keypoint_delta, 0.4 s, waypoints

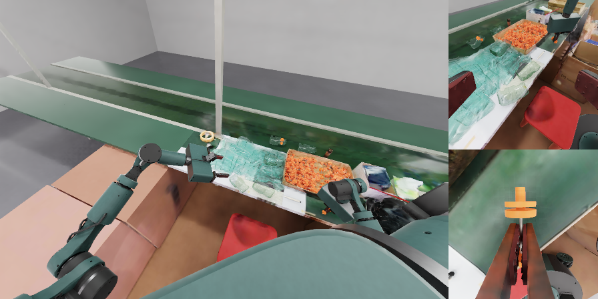R 529 731 297, 16 98 8, 45 0 -89, 2. L 10 496 377, 86 47 21, 25 -1 -97, 86. Base. Head -21 47. Camera 769, 2 73 69, 100 -3 0

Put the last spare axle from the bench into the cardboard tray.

R499446500503499496499499504 L500500500500500500500500500 B500500500 E501499
